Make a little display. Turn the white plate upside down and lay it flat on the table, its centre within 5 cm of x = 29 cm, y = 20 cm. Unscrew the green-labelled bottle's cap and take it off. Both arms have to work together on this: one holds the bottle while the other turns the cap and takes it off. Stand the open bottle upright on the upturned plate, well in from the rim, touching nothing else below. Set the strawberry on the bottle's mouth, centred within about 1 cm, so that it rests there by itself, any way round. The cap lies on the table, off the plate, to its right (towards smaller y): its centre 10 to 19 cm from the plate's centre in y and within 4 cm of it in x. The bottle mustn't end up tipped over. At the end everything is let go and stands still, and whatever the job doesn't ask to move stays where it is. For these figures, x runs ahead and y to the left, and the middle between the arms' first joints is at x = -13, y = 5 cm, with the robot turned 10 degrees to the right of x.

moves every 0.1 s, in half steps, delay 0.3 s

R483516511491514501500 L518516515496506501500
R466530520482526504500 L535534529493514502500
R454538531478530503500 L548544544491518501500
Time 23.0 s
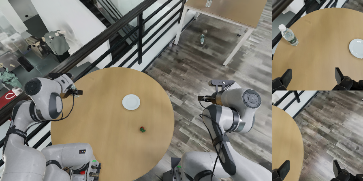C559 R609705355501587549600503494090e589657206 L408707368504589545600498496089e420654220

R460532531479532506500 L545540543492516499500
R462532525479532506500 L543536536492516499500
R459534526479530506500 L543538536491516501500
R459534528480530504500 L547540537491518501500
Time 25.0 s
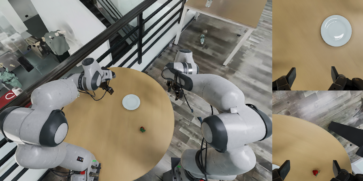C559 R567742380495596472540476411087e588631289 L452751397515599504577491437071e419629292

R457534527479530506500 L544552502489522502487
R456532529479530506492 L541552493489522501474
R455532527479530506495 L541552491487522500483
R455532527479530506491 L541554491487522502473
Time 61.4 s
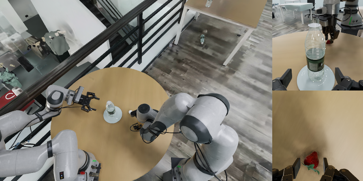C559 R516798341500600499591500541052e568638301 L435765376590541486485500401089e338685282

R502478501500500500470
R502458501500500500470
R503436499501500498470
R501432496
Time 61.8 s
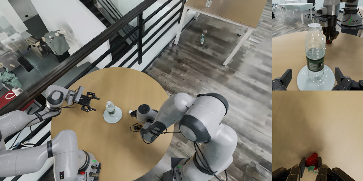C559 R515798341500600500591500541031e568638300 L435765376590541486485500401089e338685282

R499460496
R503490499
R503510499
R499506502
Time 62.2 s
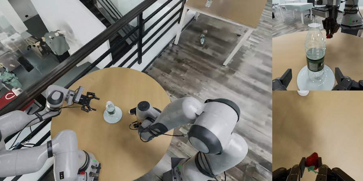C559 R515786341500600501591499541031e573634291 L435765376590541486485500401089e338685282

hold
hold
hold
hold
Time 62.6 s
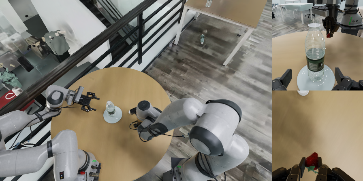C559 R516786341500600500591500541031e573633290 L435765376590541486485500401089e338685282

R489482507
R477464511
R462438519
R452426522
R447418524
R447420524
R447420524
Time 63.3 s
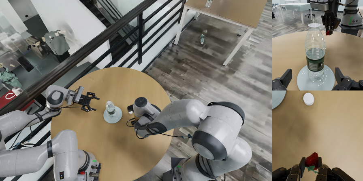C559 R510777344500600501591499541031e574632286 L435765376590541486485500401089e338685282

R449420525
R449422525
R450424523
R452436522
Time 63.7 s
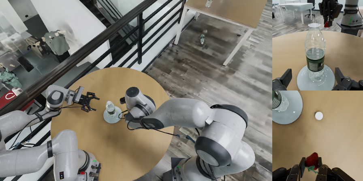C559 R499760350500600501591499541031e575631283 L435765376590541486485500401089e338685282

R457448521
R457460521
R454462522
R449464525
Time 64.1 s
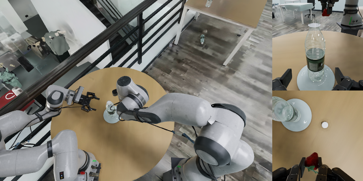C559 R489744355500600501591500541031e574631284 L435765376590541486485500401089e338685282

R448468529
R443476529
R442480529
R441486531
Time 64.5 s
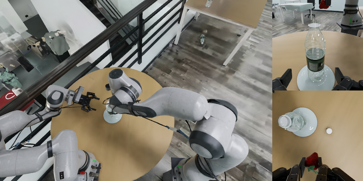C559 R479736360500600501591500541031e570634290 L435765376590541486485500401089e338685282

R445490530
R464498519
R471500516
R474500514
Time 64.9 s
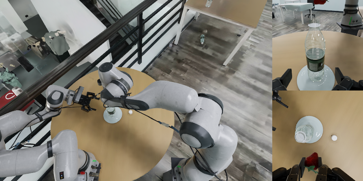C559 R467732366500600500591500541031e564639299 L435765376590541486485500401089e338685282

R470500515
R475504512
R484502509
R487500506
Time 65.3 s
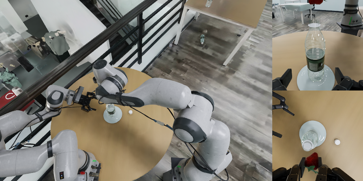C559 R461732370500600500591500541031e560643304 L435765376590541486485500401089e338685282

R487502506
R485504507
R487504508
R487504508
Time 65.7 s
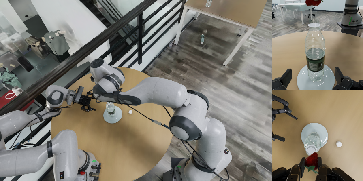C559 R458732371500600500591500541031e557646306 L435765376590541486485500401089e338685282

R492502504
R496502501
hold
hold
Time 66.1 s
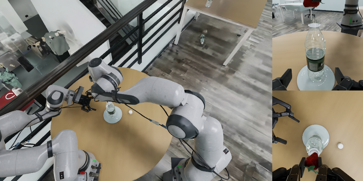C559 R455732373500600500591500541031e555648308 L435765376590541486485500401089e338685282

hold
R502512501
R502520501
R502522501
R500512500
R500508500
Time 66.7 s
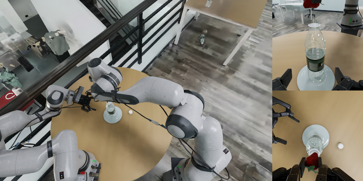C559 R455733373501600500591499540031e555648308 L435765376590541486485500401089e338685282

R500512500
R500512500
R499514502
R499514502
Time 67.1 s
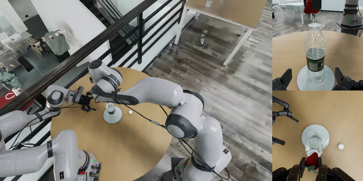C559 R455736373501600500591499541031e554649309 L435765376590541486485500401089e338685282

R499512502
R497506501
hold
hold
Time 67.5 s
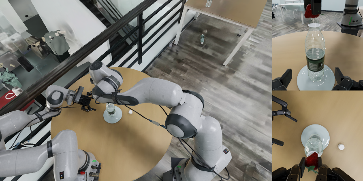C559 R455738373501600500591499541031e554649309 L435765376590541486485500401089e338685282

hold
R500502500500500500514
R500500500500500500512
R500500500499500502528
R500498500499500502521
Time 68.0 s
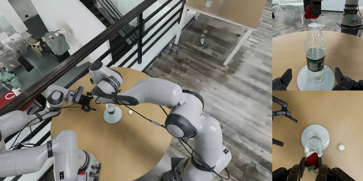C559 R455739373501600500591499541031e554649309 L435765376590541486485500401089e338685282

R501476498500500500526
R501456498500500500517
R501436496500500500531
R504434495498500499524
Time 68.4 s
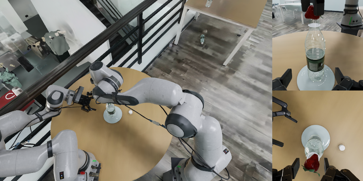C559 R455739373500600500591500540057e555649309 L435765376590541486485500401089e338685282

R511430491498498499515
R517424487498498499506
R518434485
R515450486
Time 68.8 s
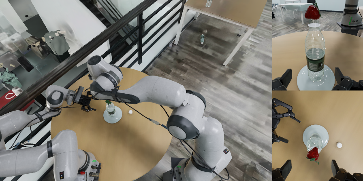C559 R456726373500600500591499541087e556647307 L435765376590541486485500401089e338685282

R506480494
R503494499
hold
hold
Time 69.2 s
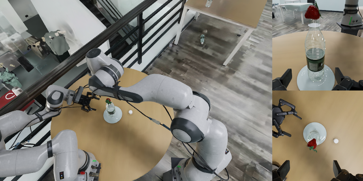C559 R459714370501600500591499541090e558644304 L435765376590541486485500401089e338685282

hold
hold
hold
hold
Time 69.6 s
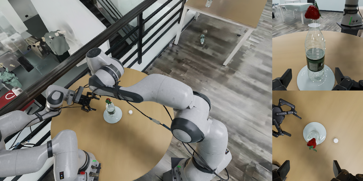C559 R459714370501600500591499541090e558644304 L435765376590541486485500401089e338685282

hold
hold
hold
hold
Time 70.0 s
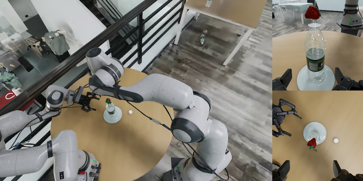C559 R459714370501600500591500541090e558644304 L435765376590541486485500401089e338685282

hold
hold
hold
hold
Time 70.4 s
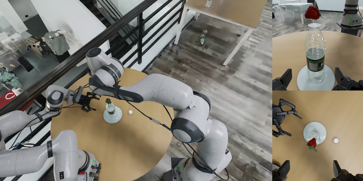C559 R459714370501600500591500541090e558644304 L435765376590541486485500401089e338685282

hold
hold
hold
hold
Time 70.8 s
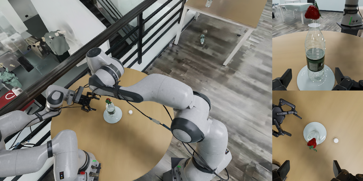C559 R459714370501600500591500541090e558644304 L435765376590541486485500401089e338685282

done
